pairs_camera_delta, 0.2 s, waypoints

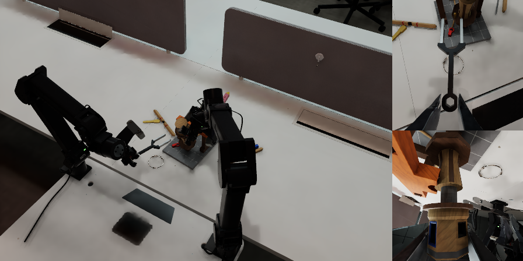R -47 -16 1310, -62 15 77, -36 82 -45, 43. L -210 80 1284, 50 22 84, 62 59 -52, 22. Camera 1125, 0 -67 -74

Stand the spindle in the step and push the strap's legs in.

R: position x=+0 y=+2 z=+3 rotation rx=-0.3 ry=-0.7 rz=+0.0 grip=-43 | L: position x=+0 y=+0 z=+0 grip=-22
